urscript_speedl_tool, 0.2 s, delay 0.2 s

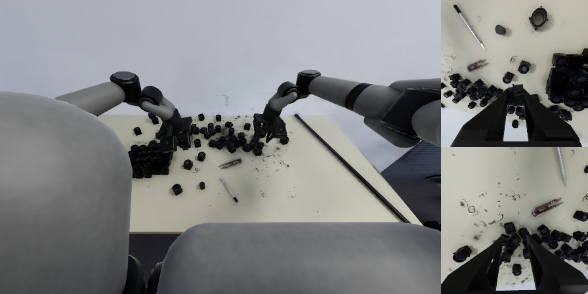R 161 416 442, -16 97 -17, -98 -17 -4, 44. L -125 395 393, 22 98 0, -98 22 0, 26. Base. Camera 510, 0 72 69, 100 0 0

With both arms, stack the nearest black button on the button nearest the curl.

speedl(in_tool([-0.008, -0.013, 0.025, 0.28, -0.17, -0.23]), a=5) # right
rq_move(132) # right
speedl(in_tool([-0.008, 0.016, 0.020, -0.31, -0.02, -0.02]), a=5) # left
rq_move(189) # left
set_base([0.000, 0.000, 0.00])
